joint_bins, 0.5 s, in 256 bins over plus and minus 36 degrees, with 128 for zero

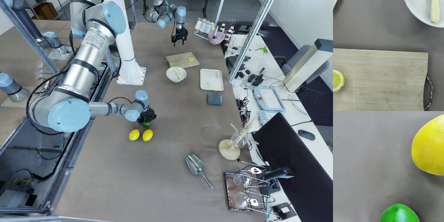R joints 25 -117 111 -42 107 121, 232 -558 31, 0 0 -100, -76 -65 0, 78. L joints -44 -120 -114 -74 -119 9, 454 237 216, 0 1 -100, -91 -41 0, 88. Camera 423 -1134 997, -4 58 -81, 100 7 1

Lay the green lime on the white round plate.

128 128 128 128 128 128 73 128 128 128 128 128 128 254
